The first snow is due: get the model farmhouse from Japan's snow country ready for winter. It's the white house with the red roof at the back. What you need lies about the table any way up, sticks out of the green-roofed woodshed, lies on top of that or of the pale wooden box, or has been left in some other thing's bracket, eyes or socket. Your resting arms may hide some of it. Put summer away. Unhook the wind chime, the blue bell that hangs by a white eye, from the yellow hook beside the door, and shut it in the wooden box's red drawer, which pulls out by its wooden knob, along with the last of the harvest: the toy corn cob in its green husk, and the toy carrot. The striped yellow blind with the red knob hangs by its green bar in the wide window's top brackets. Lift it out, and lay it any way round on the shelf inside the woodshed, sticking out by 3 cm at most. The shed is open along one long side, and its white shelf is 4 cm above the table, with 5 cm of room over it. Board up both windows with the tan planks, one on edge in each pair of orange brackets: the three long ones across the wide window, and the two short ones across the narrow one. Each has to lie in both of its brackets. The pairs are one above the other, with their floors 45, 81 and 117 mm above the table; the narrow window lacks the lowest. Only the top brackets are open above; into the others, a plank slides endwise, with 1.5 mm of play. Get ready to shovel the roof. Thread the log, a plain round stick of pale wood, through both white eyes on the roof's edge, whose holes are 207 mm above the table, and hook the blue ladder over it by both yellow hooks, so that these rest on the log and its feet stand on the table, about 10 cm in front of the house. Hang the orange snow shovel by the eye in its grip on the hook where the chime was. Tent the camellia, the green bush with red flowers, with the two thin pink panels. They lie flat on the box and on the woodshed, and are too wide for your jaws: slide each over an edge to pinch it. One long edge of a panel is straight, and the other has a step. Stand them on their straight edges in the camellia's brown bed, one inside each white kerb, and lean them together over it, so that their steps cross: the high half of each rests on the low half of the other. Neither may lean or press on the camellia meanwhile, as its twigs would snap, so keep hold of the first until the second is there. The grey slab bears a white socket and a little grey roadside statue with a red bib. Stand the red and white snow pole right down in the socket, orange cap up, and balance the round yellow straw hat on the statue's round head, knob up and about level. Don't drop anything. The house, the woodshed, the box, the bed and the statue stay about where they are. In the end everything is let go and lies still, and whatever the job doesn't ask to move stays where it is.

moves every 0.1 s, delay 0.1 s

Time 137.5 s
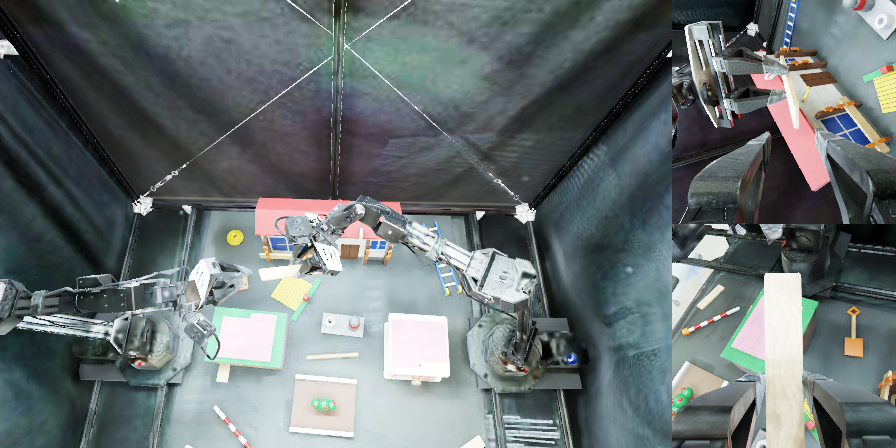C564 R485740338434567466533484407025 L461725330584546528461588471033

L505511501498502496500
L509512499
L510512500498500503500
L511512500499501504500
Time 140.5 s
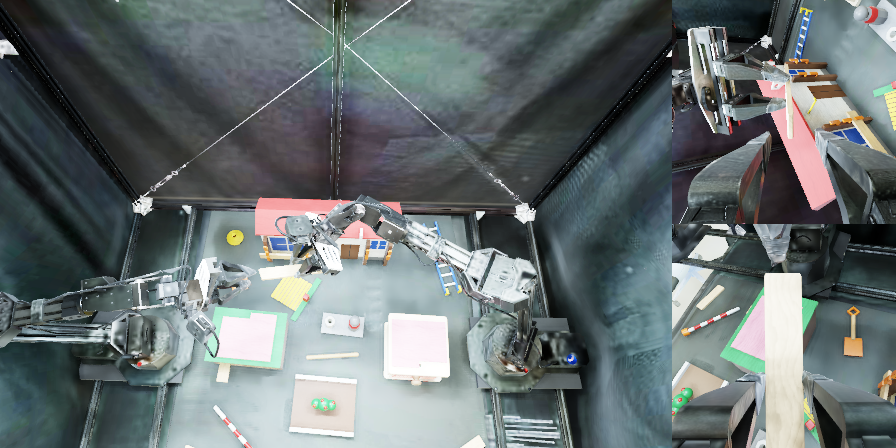C564 R485740338434567466532484407025 L467730331586544525463589472033

L516507507
L512505505
L506503504
L502501504
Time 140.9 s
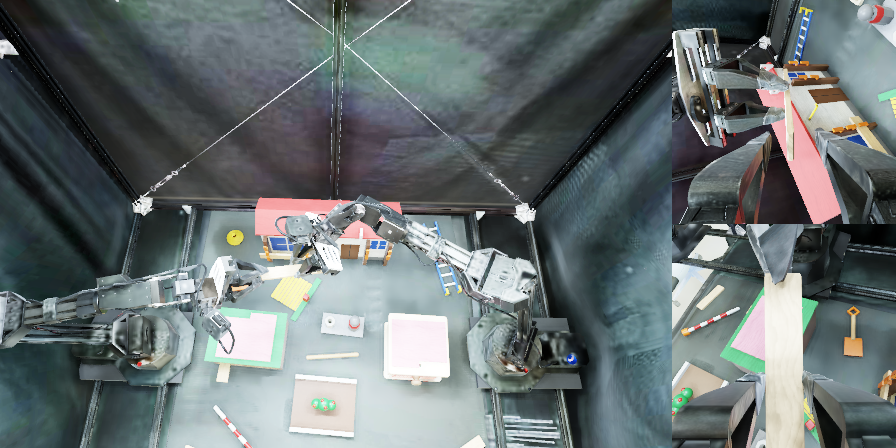C564 R485740338434567466532484407025 L472733332586544525463589471033

L500499503500500500492
L499499502500500500492
L499499503500499499484
L499498503501499499484
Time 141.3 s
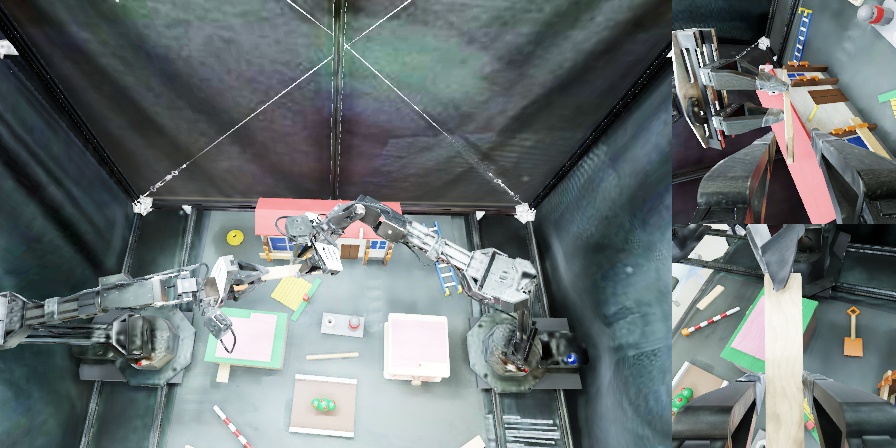C564 R485740338434567466532484407025 L472733333586544524463588471021

L499498502501499499486
L499499501500500500490
L499499500500500500493
L499499500500500500495
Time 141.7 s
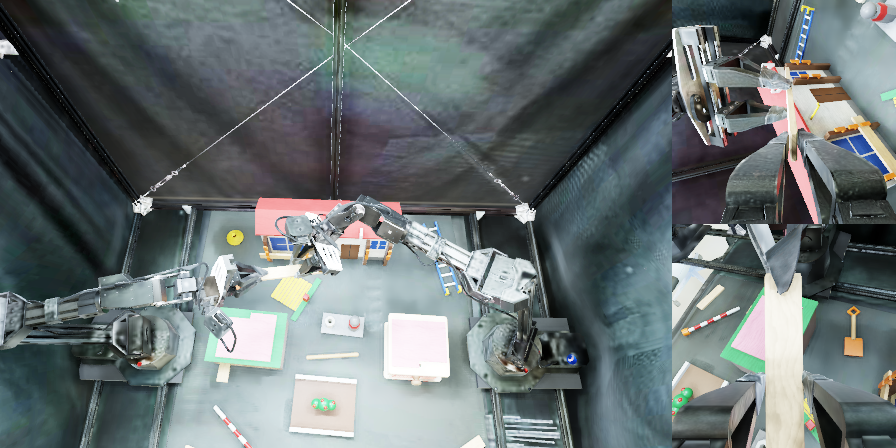C564 R485740338434567466532484407025 L472733333587543525464589472005

hold
hold
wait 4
R500500501500500500514
R500500501500500500514
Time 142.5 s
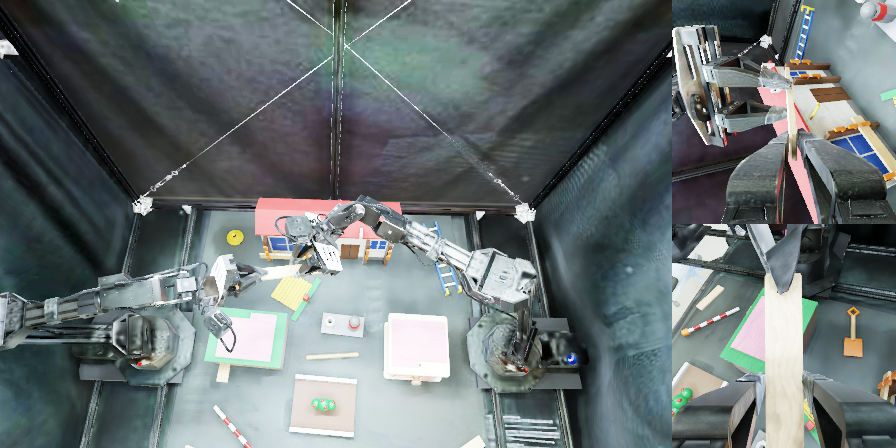C564 R485740338434567466532484407028 L472733333586544525463589472005

R500499501501500500510
L501498500
L501498500
hold
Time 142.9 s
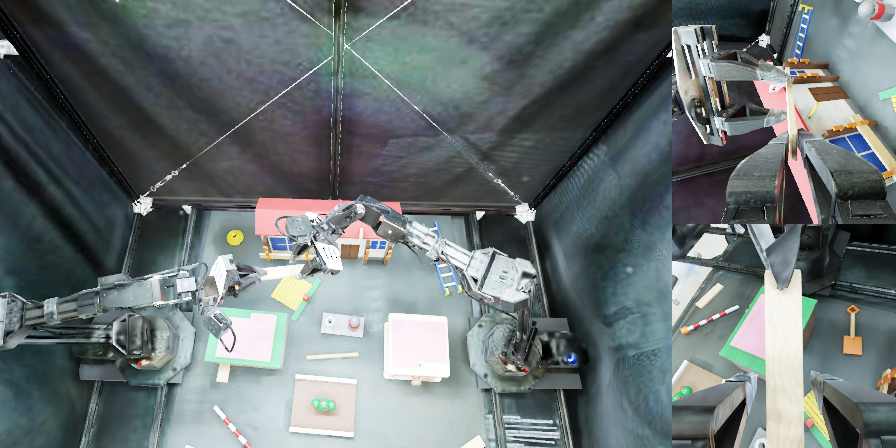C564 R485741339435568466532484407038 L471733333586544525463588472005

hold
R504492501
R510487505
R515480509
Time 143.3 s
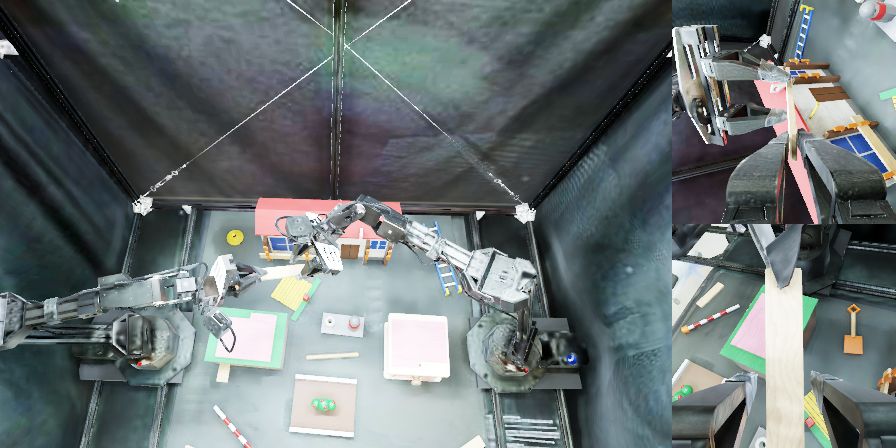C564 R486741339436568465533484407038 L472733333586544525463589472005

R520474511
R518474510
R514477507
R508484503
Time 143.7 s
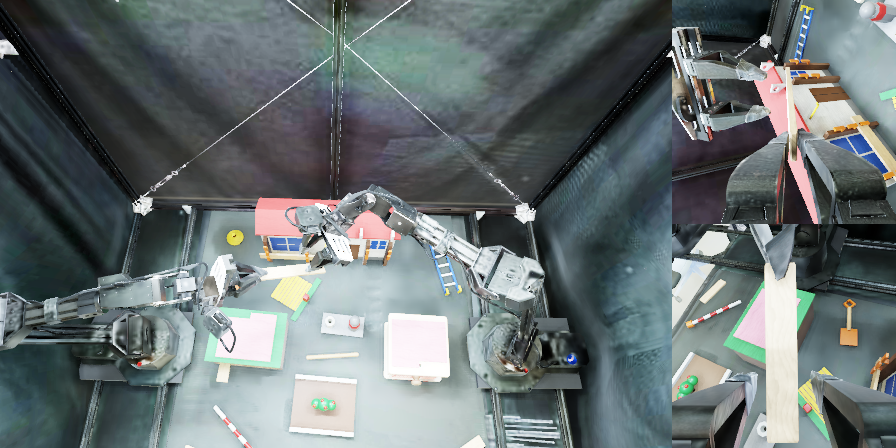C564 R492735342436568466532484407038 L472733333586544525463589472005

R504488500
R502490499
R502491499
R502491499
R501491499
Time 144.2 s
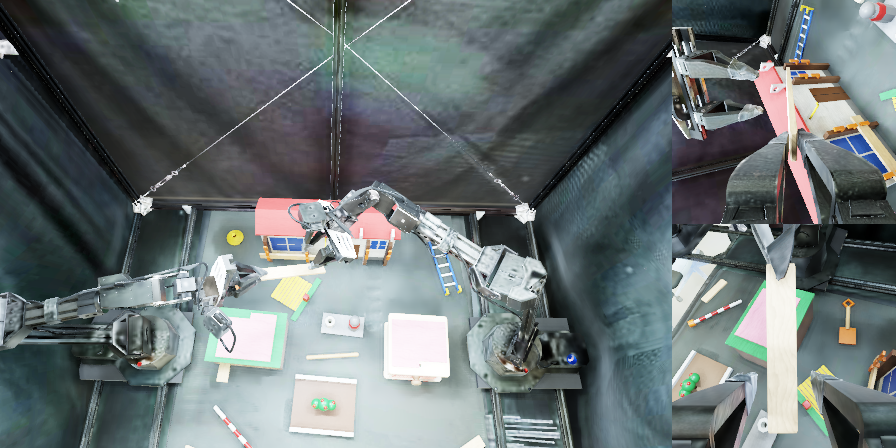C564 R492734343435568466533484407038 L472733333586544525463589472005

R501493500
R500496501
hold
hold
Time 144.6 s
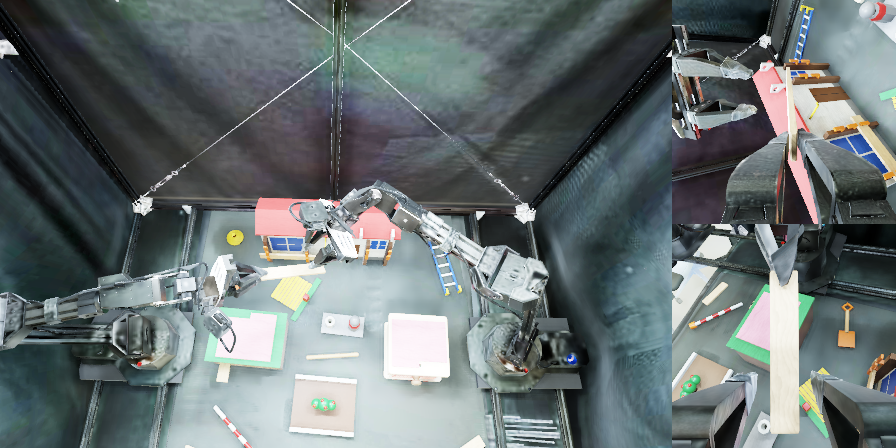C564 R493732342435568466533485407038 L472733333586544525463589472005

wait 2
R509504492500498498500 L495506503498497506496
R516507482500495496500 L491511506497495512496
R531514471501491493500 L484518511493492521496
R541520462502488491500 L478523515490489527496
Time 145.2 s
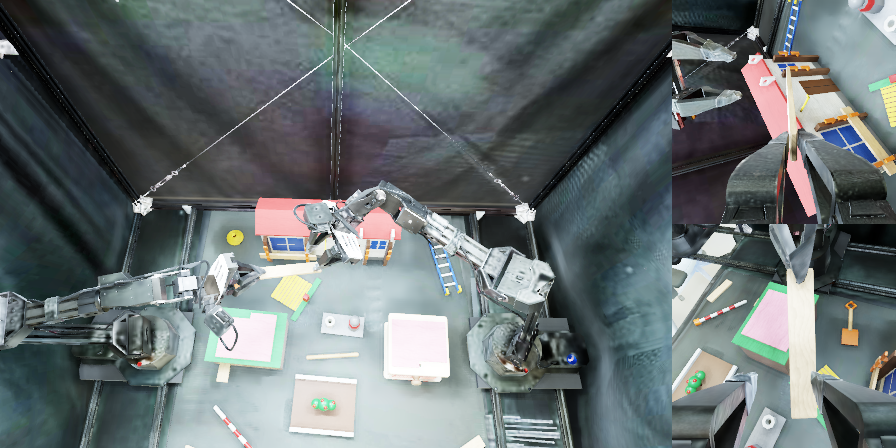C564 R498732339437569464536485408038 L469736335579555527454582467005

R550520458503487490500 L474527517485489530496
R556518459503488490500 L471529518481489530496
R560515466504492491500 L470530518476491526496
R563512471505495493500 L470531517472492523496
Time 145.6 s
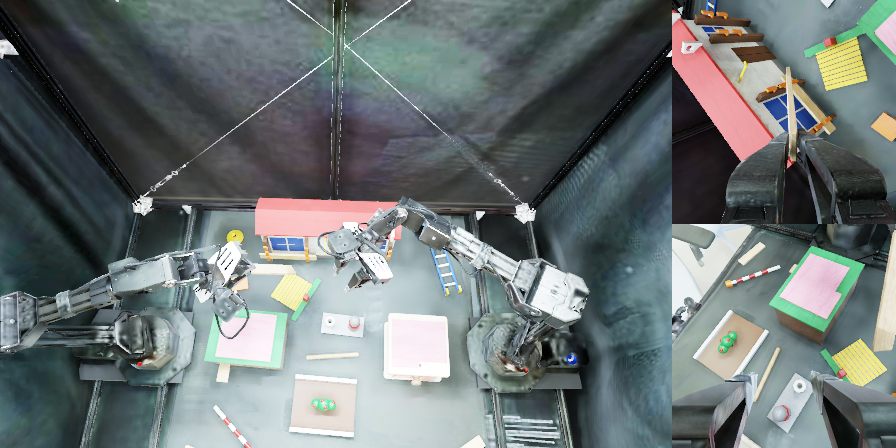C564 R516735327448576461546486412038 L460746342550584521434552446005

R564509475507500494500 L470530517468492517496
R564508477508504494500 L471530515465493513496
R562508476509510493500 L472530515464493505496
R561508474510513493500 L472529514463492499496
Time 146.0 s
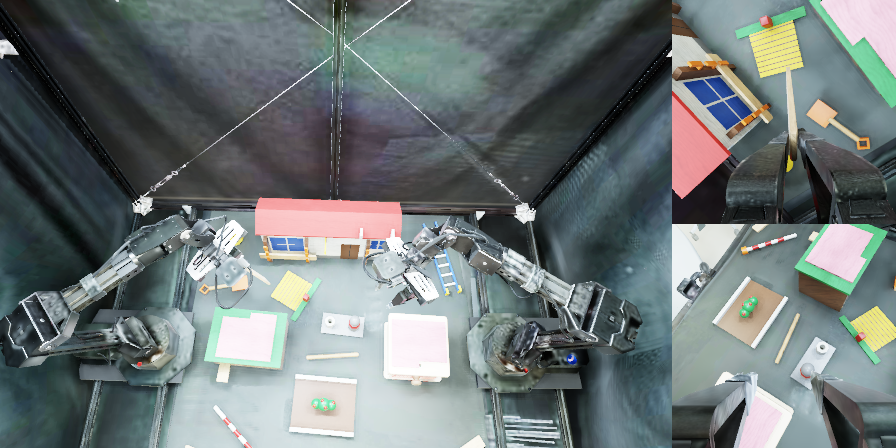C564 R539733319449581472540494409038 L450757349533594489433515427005

R559506473508515493500 L473527514464491491496
R558504474507517492500 L474527513465490486496
R558502477504517491500 L475528511468488480496
R558502478502516490500 L476527511471487477496
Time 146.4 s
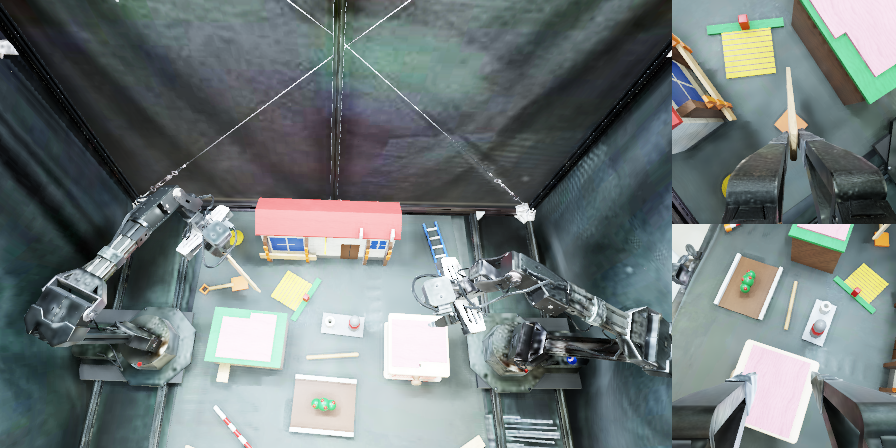C564 R561729308448585491519501402038 L440767357548578459443493418005

R551502486501515491500 L478525511477485473496
R543504492501514491500 L479523510480483471496
R529506498501511492500 L481521510485480469496
R519507501502508493500 L482520510488479469496
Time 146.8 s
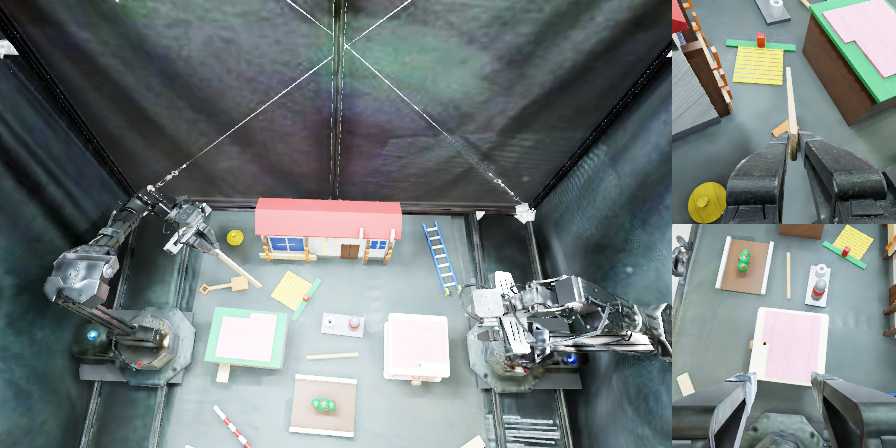C564 R579726304450586499501500400038 L432776364577547457456490411005

R507508503502504494500 L483518510492477469496
R499509502501502494500 L483516511495476470496
R494510503501501495500 L485513509498477474496
R492510502501501495500 L487510507499479477496
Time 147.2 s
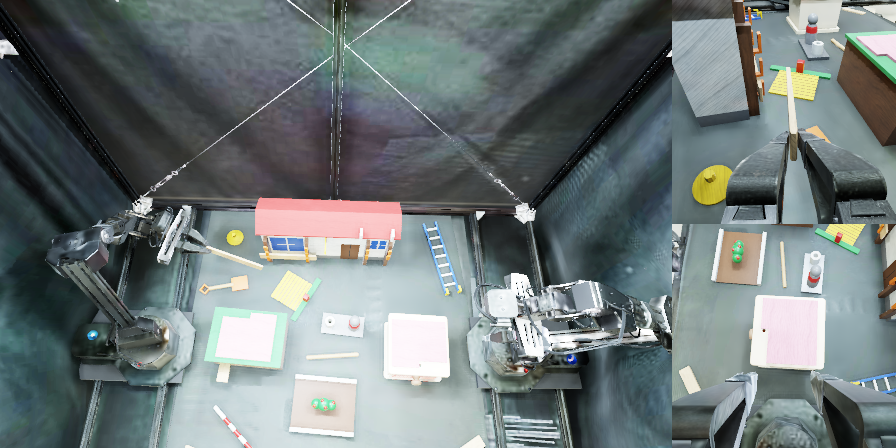C564 R583725304450587501498500400038 L424784370597516480480497402005

R492510502501501495500 L492506502499485483496
R492510502501500494500 L495503500499488487496
R494509502501500495500 L499498497499494492496
R496506501501500497500 L501496496499496495496
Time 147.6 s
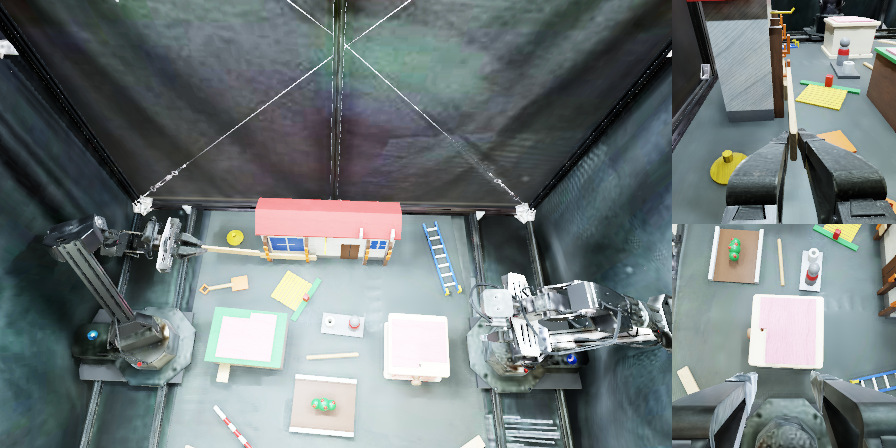C564 R581727304453588502497501400038 L422787372600502493493499400005

R498504501 L501494497500497497496
R499502500 L501494497500498497496
L501494495
L502495494
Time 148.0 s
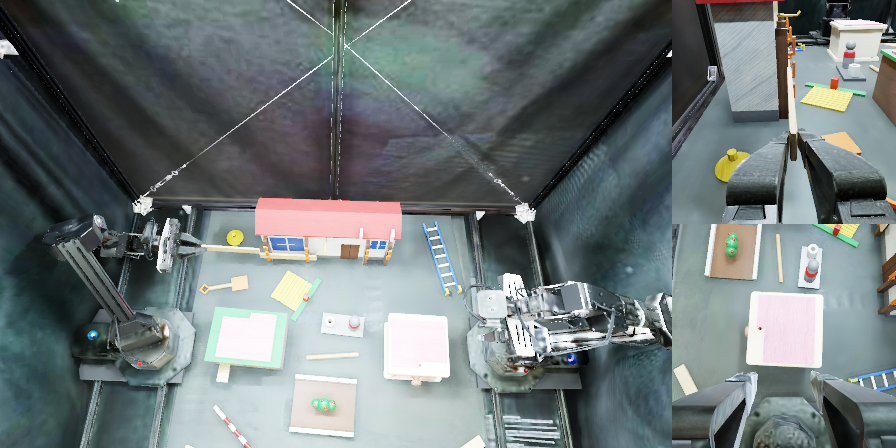C564 R581728304454589503497502400038 L421787372600501495495500400005

L502495495
L501497496
L501497498
hold
